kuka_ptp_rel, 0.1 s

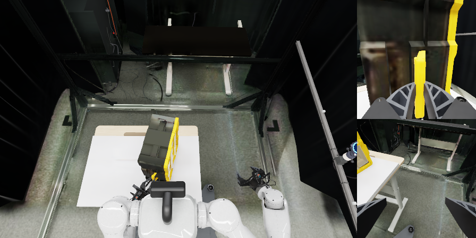R joints 5 51 -30 -120 50 8 33, 261 -425 220, 77 28 -57, 35 -94 2, 89. L joints 159 -93 -97 -126 -5 -30 -38, 215 108 202, 87 -49 -6, -49 -87 1, 16. Camera -91 -32 1409, 51 0 -86, 1 -100 1

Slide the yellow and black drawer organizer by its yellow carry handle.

L: PTP_REL {A1 1.12, A2 4.57, A3 -4.39, A4 0.68, A5 -6.01, A6 -0.05, A7 -3.34}
L: GRIP(0.0)
